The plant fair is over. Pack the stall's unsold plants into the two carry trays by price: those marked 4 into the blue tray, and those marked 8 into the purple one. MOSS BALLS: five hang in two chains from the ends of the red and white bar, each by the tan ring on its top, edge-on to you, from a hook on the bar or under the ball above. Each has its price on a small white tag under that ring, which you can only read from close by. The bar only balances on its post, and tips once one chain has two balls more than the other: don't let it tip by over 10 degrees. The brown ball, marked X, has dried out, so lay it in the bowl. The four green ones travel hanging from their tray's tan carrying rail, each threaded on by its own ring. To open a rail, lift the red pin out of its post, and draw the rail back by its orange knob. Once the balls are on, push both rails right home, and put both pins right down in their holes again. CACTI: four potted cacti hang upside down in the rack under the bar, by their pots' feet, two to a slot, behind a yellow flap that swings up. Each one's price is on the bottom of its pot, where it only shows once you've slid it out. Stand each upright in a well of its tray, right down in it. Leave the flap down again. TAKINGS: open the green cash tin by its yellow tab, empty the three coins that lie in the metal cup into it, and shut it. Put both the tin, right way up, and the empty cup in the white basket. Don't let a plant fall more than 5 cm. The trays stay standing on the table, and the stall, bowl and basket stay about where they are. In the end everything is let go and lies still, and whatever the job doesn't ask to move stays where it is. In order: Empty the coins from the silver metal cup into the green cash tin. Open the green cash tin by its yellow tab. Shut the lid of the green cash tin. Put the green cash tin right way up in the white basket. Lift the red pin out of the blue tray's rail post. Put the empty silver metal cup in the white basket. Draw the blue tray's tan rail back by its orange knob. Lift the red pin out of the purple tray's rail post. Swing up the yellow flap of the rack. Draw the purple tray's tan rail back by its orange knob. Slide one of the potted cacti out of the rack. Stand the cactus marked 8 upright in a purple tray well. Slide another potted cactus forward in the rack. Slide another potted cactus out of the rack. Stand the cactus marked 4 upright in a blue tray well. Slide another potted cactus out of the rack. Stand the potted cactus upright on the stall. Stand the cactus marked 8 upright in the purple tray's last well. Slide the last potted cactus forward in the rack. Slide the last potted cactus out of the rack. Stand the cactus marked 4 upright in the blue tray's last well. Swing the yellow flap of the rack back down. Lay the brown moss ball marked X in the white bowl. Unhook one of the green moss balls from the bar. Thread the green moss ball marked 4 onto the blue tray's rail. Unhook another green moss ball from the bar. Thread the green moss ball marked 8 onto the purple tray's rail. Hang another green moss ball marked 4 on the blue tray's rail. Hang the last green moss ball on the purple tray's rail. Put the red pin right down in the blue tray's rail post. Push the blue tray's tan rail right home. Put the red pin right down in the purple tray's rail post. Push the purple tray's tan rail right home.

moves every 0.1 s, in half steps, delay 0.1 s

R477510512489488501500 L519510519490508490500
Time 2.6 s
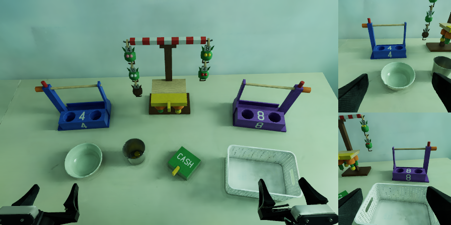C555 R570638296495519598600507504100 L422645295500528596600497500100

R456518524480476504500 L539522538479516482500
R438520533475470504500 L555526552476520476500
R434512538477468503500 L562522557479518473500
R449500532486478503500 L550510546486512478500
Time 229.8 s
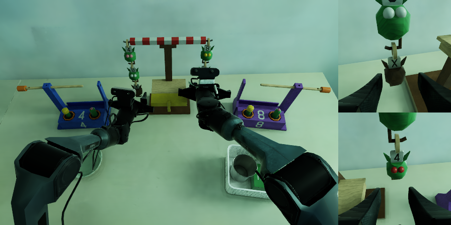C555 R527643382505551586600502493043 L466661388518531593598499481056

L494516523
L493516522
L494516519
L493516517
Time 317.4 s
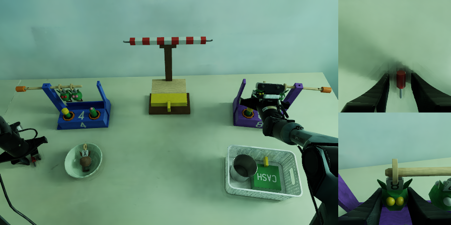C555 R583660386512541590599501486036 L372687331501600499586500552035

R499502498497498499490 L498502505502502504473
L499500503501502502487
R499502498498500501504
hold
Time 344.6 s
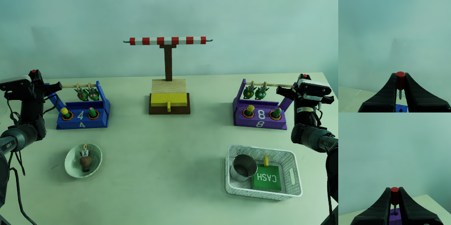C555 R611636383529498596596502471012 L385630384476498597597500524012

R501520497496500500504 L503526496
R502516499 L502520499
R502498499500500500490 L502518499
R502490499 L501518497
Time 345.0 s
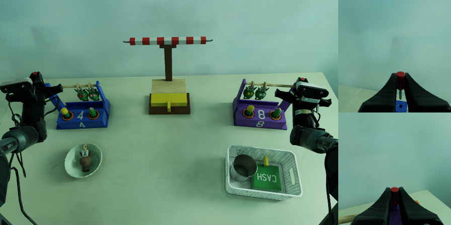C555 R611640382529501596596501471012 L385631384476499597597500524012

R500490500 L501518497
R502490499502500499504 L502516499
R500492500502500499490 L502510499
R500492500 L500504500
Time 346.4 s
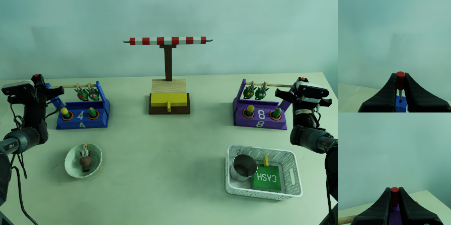C555 R611639382529501596596502471012 L386633384476499597597500524012

hold
R500498500500500500504
hold
R499508498500500500490 L500506500497500499500
R499516498 L500512500
R499514498 L499516503
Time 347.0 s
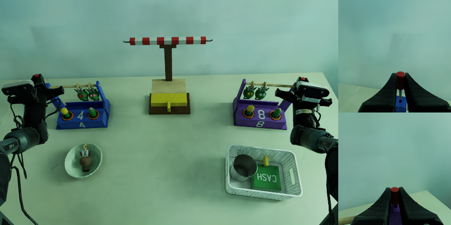C555 R611639382529501596596502471012 L386634384476499597597500524012

R499514498 L499518507
R499516498 L497516511
R499516498 L497512511
R499514498498500501520 L496508514
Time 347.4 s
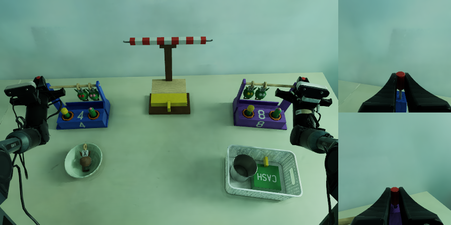C555 R611639382529499596596502471012 L385637384476501597597500524012

R499514498496500500520 L496510514
R500512500496500500514 L497510511
R501506502 L498504505
L499502503
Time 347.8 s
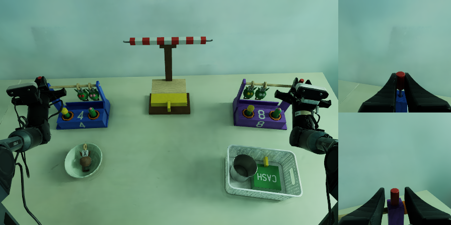C555 R611640382529500596596501471031 L385639386476501597597500524012

L499506503
L500510500
L500508500
hold
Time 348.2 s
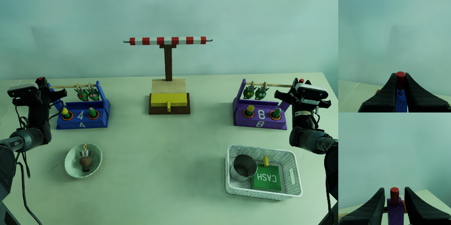C555 R611641382529501596596501471031 L385640386476501597597500524012

hold
hold
hold
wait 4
R492498472 L500510500
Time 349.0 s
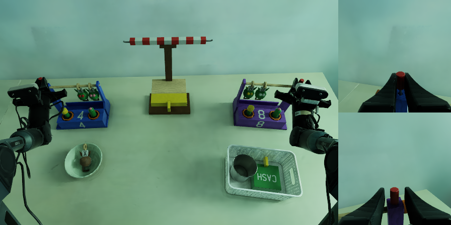C555 R611641382529501596596501471031 L385640386476500597597500524012

R485496451 L500516500
R483492448 L500516500
R485482451504500500540 L502518499
R486478457506500499540 L502514499
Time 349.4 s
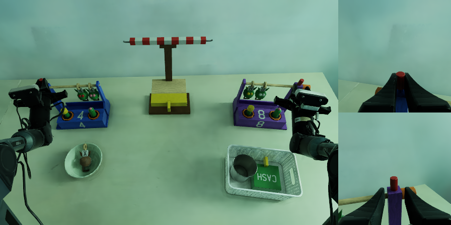C555 R610642376529504596596501471038 L385642386476500597597500524012

R486482460506498499525 L501506497
R488482465506498499506 L501508497
R489484472506500499500 L501508497
R491484475 L502508499
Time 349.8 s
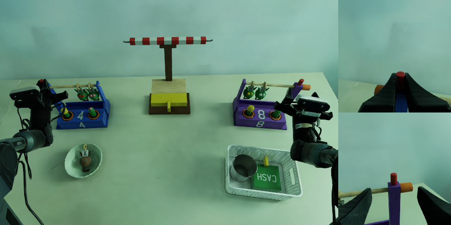C555 R608641370529504596596501471071 L385642386476500597597500524012

R491484475 L502510499
R491484475 L501512497
R490484478 L501512497
R492484481 L502512499
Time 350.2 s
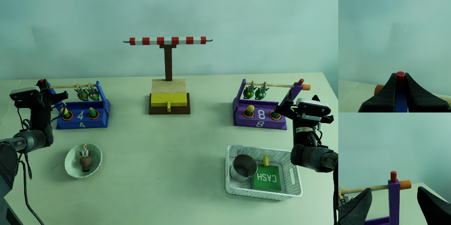C555 R607641367529503596596501471071 L385642386476499597597500524012

R493484488 L502512499
R495486491 L502512499
R494486494 L501512497
R494486494 L501512497
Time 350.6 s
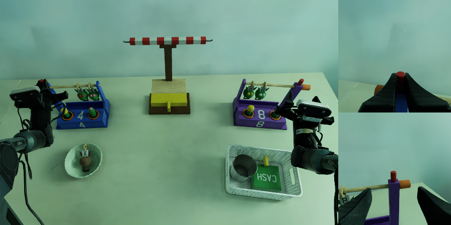C555 R607641366529503596596501471071 L385642386476499597597500524012

R496488493 L502510499496500500521
R497490495 L500510500496500500521
R498494496 L500510500495500498512
R499496498 L503498501
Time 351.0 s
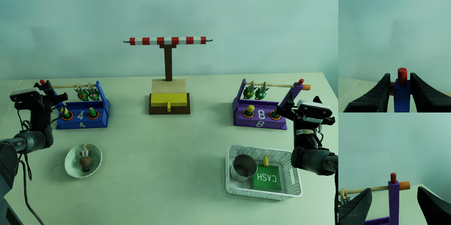C555 R607639365529501596596501471071 L384644385475501597597500525032

L503494501
L503494501
L503494501
L503494501
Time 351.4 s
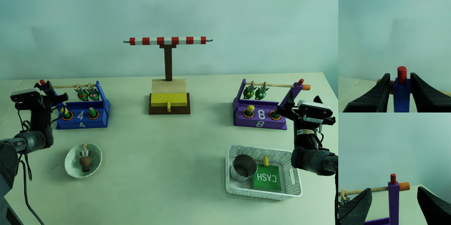C555 R607639365529501596596501471071 L384645385475501597597500525032

L503494501
L501494502
L501494502
L503494501
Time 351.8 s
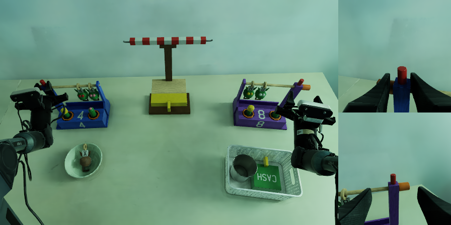C555 R607639365529501596596501471071 L384645385475502597597500525032

L501496502
L501496502
L501496502
L501496502
L501496502
L501496502
L501496502
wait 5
L506494472
L512494450
